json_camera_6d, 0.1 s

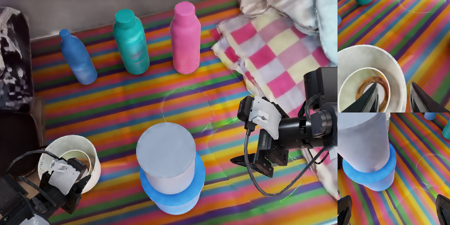R 152 55 623, -69 16 71, 28 -85 45, 97. L -228 160 774, 38 -35 86, 84 52 -16, 37. Camera 880, -7 -47 -88
{"right": {"position": [0.152, 0.055, 0.623], "rotation": [-0.672, -0.509, -0.538, 0.277, -0.846, 0.455], "gripper": 0.097}, "left": {"position": [-0.228, 0.160, 0.774], "rotation": [0.392, -0.779, -0.489, 0.840, 0.520, -0.156], "gripper": 0.037}}

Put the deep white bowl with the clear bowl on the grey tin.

{"right": {"position": [0.152, 0.055, 0.624], "rotation": [-0.674, -0.505, -0.540, 0.268, -0.848, 0.458], "gripper": 0.098}, "left": {"position": [-0.223, 0.169, 0.782], "rotation": [0.362, -0.801, -0.477, 0.846, 0.497, -0.193], "gripper": 0.036}}
